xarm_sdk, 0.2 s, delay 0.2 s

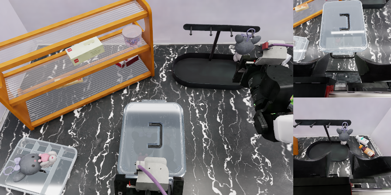R 501 -265 151, 100 -4 -9, -5 -100 -2, 57. L 138 30 132, 88 1 -48, -1 -100 -4, 87. Camera 4 0 705, 56 7 -83, 4 -100 -6
right.set_servo_cartesian([501.2, -265.3, 151.4, -168.1, -84.9, -14.5])
right.set_gripper_position(525)
left.set_servo_cartesian([137.7, 30.1, 132.5, -175.4, -61.1, -4.4])
left.set_gripper_position(799)

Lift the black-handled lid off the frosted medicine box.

right.set_servo_cartesian([446.3, -238.7, 164.6, -175.9, -68.4, -6.2])
left.set_servo_cartesian([139.8, 26.8, 134.3, -178.3, -61.1, -1.9])
left.set_gripper_position(808)
